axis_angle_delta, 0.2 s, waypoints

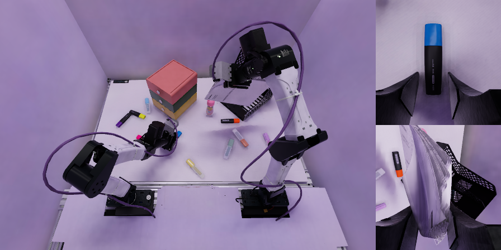R 386 -154 353, 50 36 -79, 84 2 54, 34. L 285 128 29, 61 -45 -66, -59 -81 1, 42. Camera -127 20 854, 52 2 -85, 0 -100 -2

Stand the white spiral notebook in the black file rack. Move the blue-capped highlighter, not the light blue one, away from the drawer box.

right position: 4.8 -1.6 -6.8; rotation: -0.64 -0.08 0.76 25.4; gripper: 0.0
left position: 0.2 0.1 0.4; rotation: 0.00 -0.31 0.95 1.6; gripper: 4.2
